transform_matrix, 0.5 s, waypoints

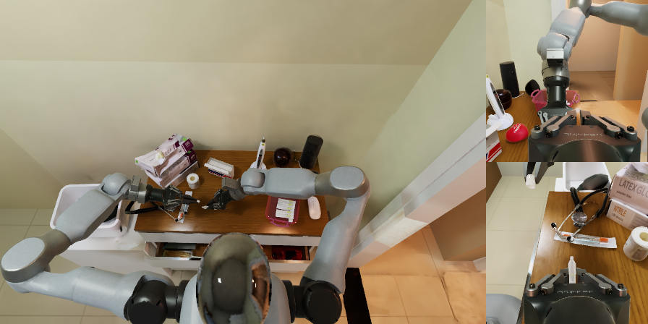R 411 136 74, -1 66 -75, 100 3 1, 12. L 370 167 219, -4 -97 -26, -100 4 -1, 8. Camera -94 -10 1179, 56 -1 -83, 1 -100 1
right matrix: -0.024 1.000 -0.012 0.411 0.747 0.026 0.664 0.136 0.664 0.007 -0.748 0.074; gripper: 0.012
left matrix: -0.016 -0.999 -0.040 0.370 -0.259 0.043 -0.965 0.167 0.966 -0.005 -0.259 0.219; gripper: 0.008

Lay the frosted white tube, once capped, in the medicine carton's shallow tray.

right matrix: 0.026 0.998 0.049 0.366 0.457 -0.055 0.888 0.104 0.889 -0.001 -0.457 0.202; gripper: 0.000
left gripper: 0.000
